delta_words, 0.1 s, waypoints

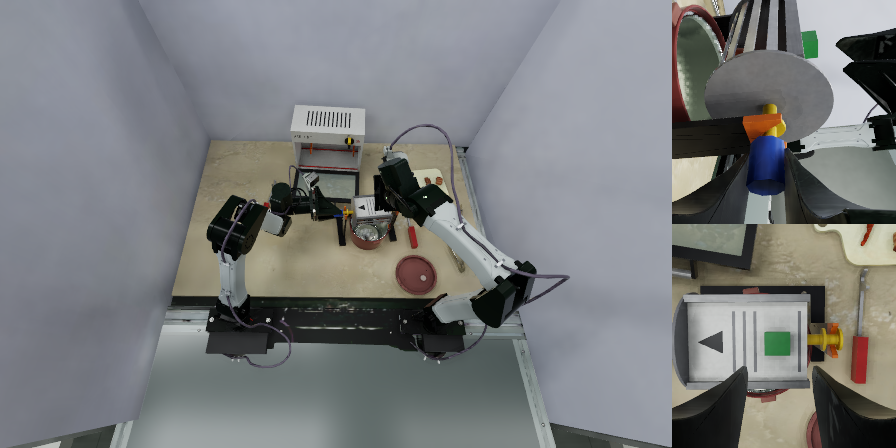R 164 730 473, -8 70 71, 99 0 10, 43. L 23 820 478, 99 0 11, 1 -99 -16, 23. Camera 979, 2 88 47, 100 -2 0

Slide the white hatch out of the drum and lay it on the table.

R left 2 down 27 away 11 tipaway 0 open 1 L up 1 near 1 tipaway 0 close 23
